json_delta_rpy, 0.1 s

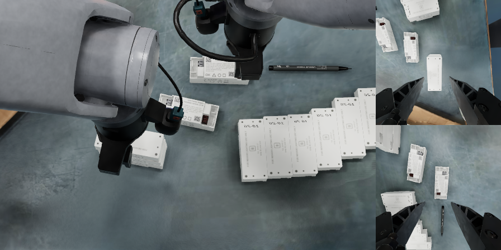R 462 -89 85, 0 0 -100, 100 0 0, 53. L 330 81 108, 0 1 -100, -98 19 0, 53. Camera 109 -6 857, 30 0 -95, 0 -100 0

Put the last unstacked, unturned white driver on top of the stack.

{"left": {"position": {"x": -2.9, "y": -0.6, "z": 7.4}, "grip": 0.69}}
